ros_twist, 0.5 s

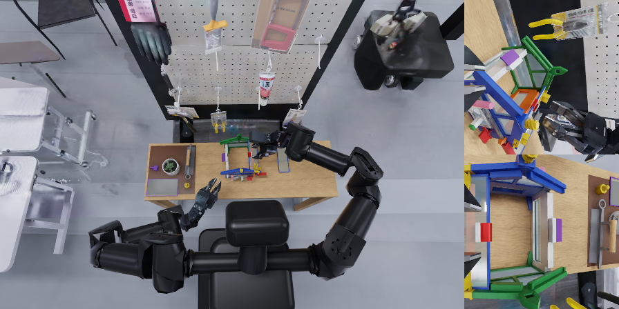R 454 -72 217, 0 50 -86, 100 0 0, 45. L 311 114 204, 81 -48 -33, -51 -86 0, 17. Camera 63 48 1354, 32 -1 -95, -3 -100 0

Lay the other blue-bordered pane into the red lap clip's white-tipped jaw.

right_twist: {linear: {x: -0.006, y: -0.052, z: 0.018}, angular: {x: -0.13, y: 0.12, z: -0.45}}
right_gripper: {position: 0.070}
left_twist: {linear: {x: 0.000, y: 0.000, z: 0.000}, angular: {x: 0.00, y: 0.00, z: 0.00}}
left_gripper: {position: 0.017}
